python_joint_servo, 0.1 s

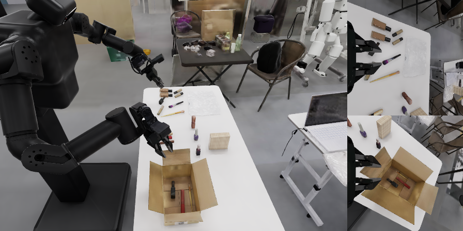R joints -20 -40 36 -112 -108 -4 -86, 464 -247 205, 42 -19 -89, -75 -62 -22, 29. L joints 3 65 -17 -116 92 34 46, 417 342 170, 57 5 -82, 9 -100 0, 28. Camera 492 -793 860, 0 77 -64, 100 -1 0
right.servo_j([-0.343, -0.707, 0.626, -1.952, -1.883, -0.069, -1.505])
right.gripper.move(0.029)
left.servo_j([0.046, 1.126, -0.299, -2.024, 1.602, 0.597, 0.802])
left.gripper.move(0.028)

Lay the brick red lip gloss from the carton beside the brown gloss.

right.servo_j([-0.361, -0.708, 0.601, -1.882, -1.913, -0.144, -1.503])
right.gripper.move(0.031)
left.gripper.move(0.029)
